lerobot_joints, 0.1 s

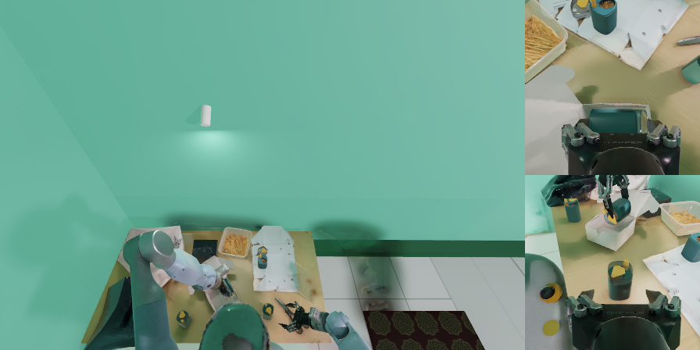R joints -90 37 25 111 14 -7 -42, 283 -166 115, 29 70 -65, 93 -38 0, 85. L joints 128 73 -48 -106 -113 4 -8, 409 111 107, 17 -24 -96, -82 -57 0, 86. Camera -43 -38 1427, 70 -2 -72, -1 -100 2
{"right_j1.pos": -89.7, "right_j2.pos": 37.0, "right_j3.pos": 25.1, "right_j4.pos": 110.5, "right_j5.pos": 14.2, "right_j6.pos": -6.5, "right_j7.pos": -41.7, "right_grip.pos": 82, "left_j1.pos": 128.5, "left_j2.pos": 72.8, "left_j3.pos": -48.1, "left_j4.pos": -106.4, "left_j5.pos": -113.2, "left_j6.pos": 4.5, "left_j7.pos": -7.5, "left_grip.pos": 83}

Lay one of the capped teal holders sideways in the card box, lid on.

{"right_j1.pos": -89.7, "right_j2.pos": 37.0, "right_j3.pos": 25.1, "right_j4.pos": 110.5, "right_j5.pos": 14.2, "right_j6.pos": -6.5, "right_j7.pos": -41.7, "right_grip.pos": 83, "left_j1.pos": 128.6, "left_j2.pos": 73.1, "left_j3.pos": -48.2, "left_j4.pos": -106.2, "left_j5.pos": -113.4, "left_j6.pos": 4.7, "left_j7.pos": -7.7, "left_grip.pos": 45}
